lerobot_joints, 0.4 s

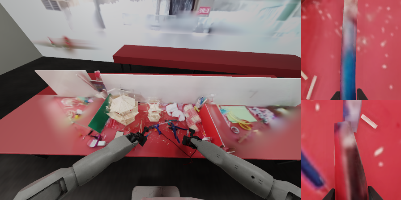R joints -10 -47 51 97 -101 -14 -57, 459 -251 60, 35 -8 -94, -38 -92 -6, 28. L joints 19 43 -60 -94 47 40 -7, 484 112 64, 36 -32 -88, -65 -76 2, 15. Torso joints -133. Base. Camera 158 61 904, 68 0 -73, 0 -100 0
{"right_j1.pos": -10.5, "right_j2.pos": -46.9, "right_j3.pos": 50.5, "right_j4.pos": 97.3, "right_j5.pos": -100.8, "right_j6.pos": -14.5, "right_j7.pos": -57.2, "right_grip.pos": 31, "left_j1.pos": 19.3, "left_j2.pos": 42.5, "left_j3.pos": -60.4, "left_j4.pos": -93.5, "left_j5.pos": 47.2, "left_j6.pos": 40.4, "left_j7.pos": -7.2, "left_grip.pos": 16, "t1.pos": -132.5, "forward.pos": 0.0, "left.pos": 0.0, "turn_left.pos": 0.0}

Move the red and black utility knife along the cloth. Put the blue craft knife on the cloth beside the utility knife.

{"right_j1.pos": -3.8, "right_j2.pos": -45.3, "right_j3.pos": 47.6, "right_j4.pos": 99.2, "right_j5.pos": -104.5, "right_j6.pos": 0.1, "right_j7.pos": -57.3, "right_grip.pos": 0, "left_j1.pos": 27.1, "left_j2.pos": 42.8, "left_j3.pos": -69.7, "left_j4.pos": -92.4, "left_j5.pos": 39.0, "left_j6.pos": 38.2, "left_j7.pos": 4.8, "left_grip.pos": 0, "t1.pos": -132.5, "forward.pos": 0.0, "left.pos": 0.0, "turn_left.pos": 0.0}
